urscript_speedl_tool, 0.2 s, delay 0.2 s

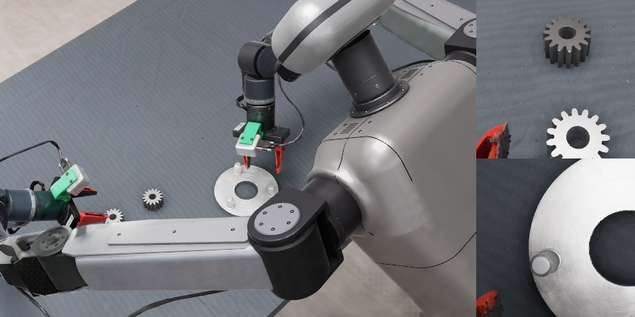R 53 1168 929, 3 90 -44, -92 20 34, 59. L -282 1165 820, 72 56 40, 49 0 -87, 59. Camera 1247, 0 78 63, 100 0 0

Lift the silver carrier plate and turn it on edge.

speedl(in_tool([0.032, 0.004, -0.008, -0.39, -0.36, 0.08]), a=5) # right
rq_move(97) # right
speedl(in_tool([0.000, 0.000, 0.000, 0.00, 0.00, 0.00]), a=5) # left
rq_move(97) # left
